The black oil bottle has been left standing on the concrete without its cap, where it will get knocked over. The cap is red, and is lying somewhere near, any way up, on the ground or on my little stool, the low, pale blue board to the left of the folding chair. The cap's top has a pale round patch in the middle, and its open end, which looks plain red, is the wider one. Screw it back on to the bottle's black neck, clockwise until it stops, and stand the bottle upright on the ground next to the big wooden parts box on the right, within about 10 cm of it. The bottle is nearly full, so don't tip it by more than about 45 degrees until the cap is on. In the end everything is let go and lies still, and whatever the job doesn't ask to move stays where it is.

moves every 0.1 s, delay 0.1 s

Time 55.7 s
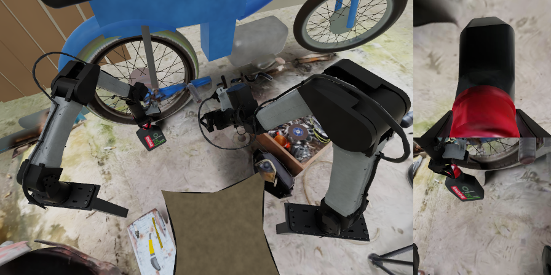C560 R499648356437562546575535556096 L410709390498600500548500412047

L500500500500500500460
L499503499500505500490
L499506498500510500490
L499509497500514500490
L499509496500515500490
L498509496500526500490
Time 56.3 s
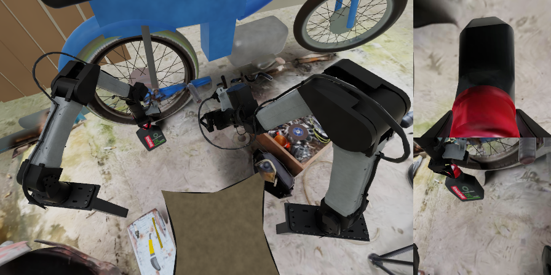C560 R499648356437562546575535556096 L410709391498600500546501411048

L499509496499538500490
L499509496499548501490
L499509495499552501490
L498509495499554501490
L500500500500500500490
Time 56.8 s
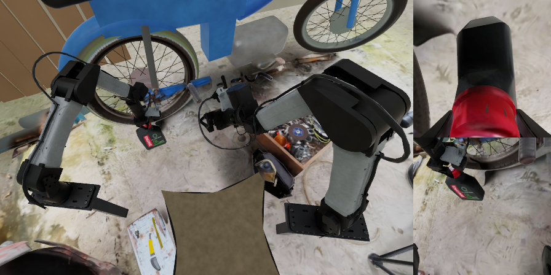C560 R499648356437562546575535556096 L410709391499600501520501402048

L500500500500500500490
L500500501500492500490
L499500501500492500490
L499500501500493500490
L499500501500494500490
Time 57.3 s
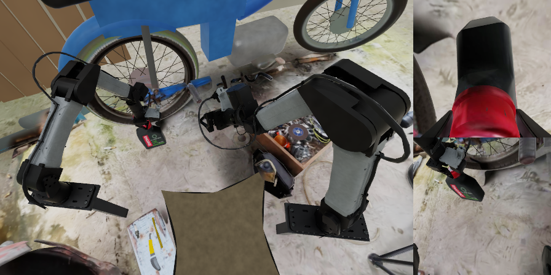C560 R499648356437562546575535556096 L410709391499600501512501401048

L499500501500495500490
R500500500509492493500 L499498501500495500490
R500500500519483487500 L499497501500495500490
R501500500532471477500 L499492501500496500490
R500500500541461470500 L499488501500496500490
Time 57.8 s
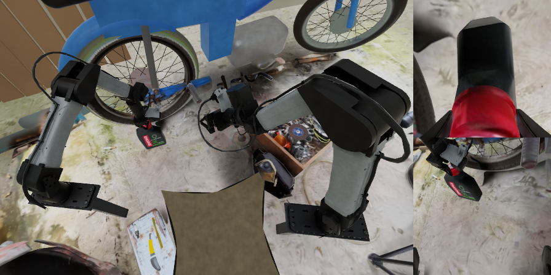C560 R499647356437562546571524566096 L410709391499600501514501401048

R501500500548455465500 L499480501500496500490
R500500500551452463500 L499473501500496499490
R501501499553450462500 L501464501500496499490
R501501499554450461500 L504454504
R500501499550453464500 L511446508502498498490
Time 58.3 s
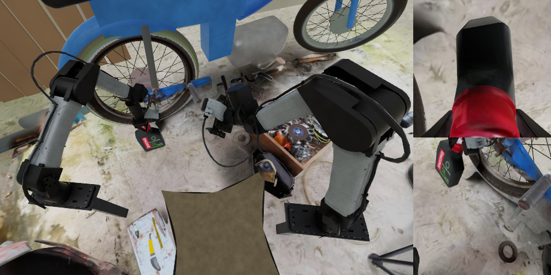C560 R499647357437562547522456587096 L409708386497600496517496402048

R501501499546457466500 L519439518506498497490
R498506496530470474500 L530433526510496496490
R498506496517482483500 L527440530512497495490
R495509493507491489500 L528442525511496495490
R490519486499495487500 L532446515509494496490
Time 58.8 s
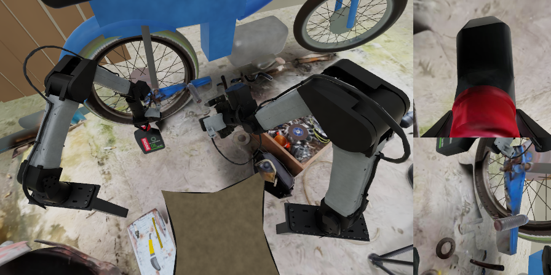C560 R498647357438563547470426560096 L414699383496600493519494402048

R485529479495498483500 L538446509507492496490
R484531475495500480500 L545445506507491496490
R487529475496501479500 L549444508508491495490
R494519485498502485500 L538448515509492495490
R496517486500503485500 L538447517509491494490
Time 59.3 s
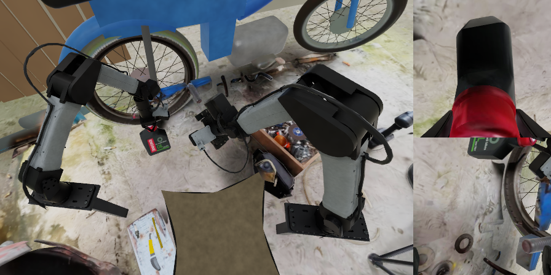C560 R492658347453579539450440562096 L425693377494599491525493404048

R497519481499503482500 L543445516510491494490
R498517483499503485500 L538446521510492493490
R498514482501502485500 L545442522511492492490
R502509490502502489500 L538445526512494492490
R502510486502502486500 L543442523511493492490
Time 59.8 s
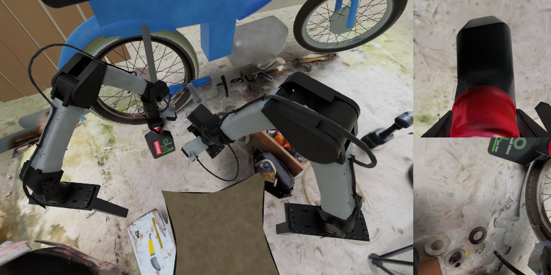C560 R489663340469588537439452563096 L434690372492599490533493406048

R503509488501501488500 L537446523510494492490
R500510484503500485500 L544445519510492492490
R500511483504499482500 L550444515510491492490
R495513487506498479500 L555444512510488492490
R491513495507497478500 L558446510510487491490
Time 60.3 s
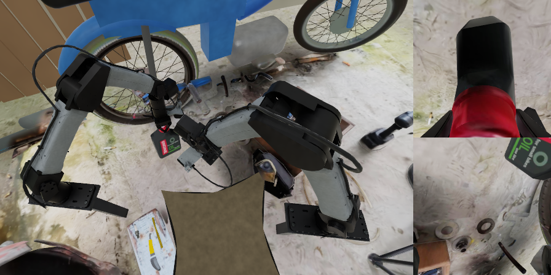C560 R487666333487592538428465560096 L444684370491599491540495408048

R489513505508497478500 L556451510510484491490
R488512510509496478500 L553457509509482492490
R488512511510495479500 L550464507507480493490
R489512509510493478500 L548472504506479494490
R492511506509492478500 L545481501504479494490
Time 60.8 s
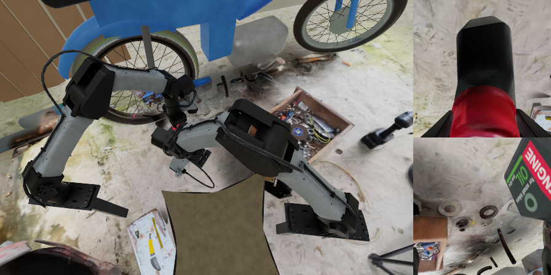C560 R481671334511589544417484554096 L461677367494600497555500416048

R493510505509491479500 L543483498503478495490
R497507503508493484500 L542481499504479495490
R500504503506494488500 L542478502505480494490
R503502502504496491500 L537475506505484493490
R503501501503497493500 L533473508505486493490
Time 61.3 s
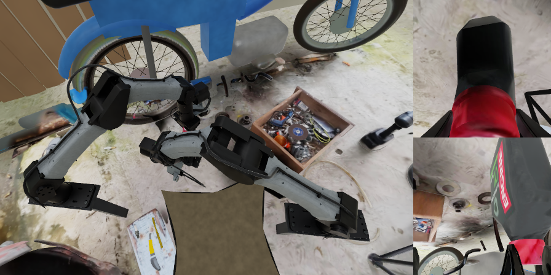C560 R477674335524582552411497546096 L473680362492600496572503431048

R504503499502498495500 L529473507504489493490
R505504498501498495500 L527474507504490493490
R505504497501498495500 L524475508504492493490
R505505497500498496500 L523474507504494493490
R505505497500499496500 L523473506504494493490
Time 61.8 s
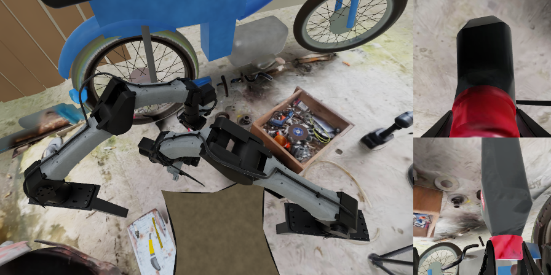C560 R477674336525581553411498545096 L478681361493600497580504440048

R506505497500499496500 L524472506504494493490
R505505497500499496500 L522472507504495493490
R505505497500499496500 L522472508504496493490
R505505497500499496500 L520472508503497493490
R506505497500499496500 L519472509503498493490
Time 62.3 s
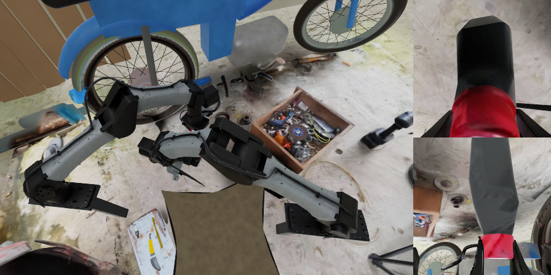C560 R477674336525581554411498545096 L481681359493600497583504445048

R506504497500499496500 L517472509503499493490
R505504497500499496500 L517471509504499493490
R505504498500499497500 L517471509504499493490
R504504498500499497500 L516471509503500493490
R503503498 L516471509504500493490
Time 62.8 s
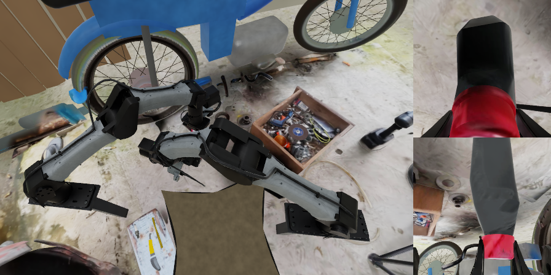C560 R477674336526580553411499545096 L482682359493600497584504446048

R503503498 L516471509504500493490
R503503498 L516471509503500493490
R503503498 L516471509503500493490
R503503498 L516471510504500493490
R502502498 L516471509504500493490
R502501499 L516471509504500493490
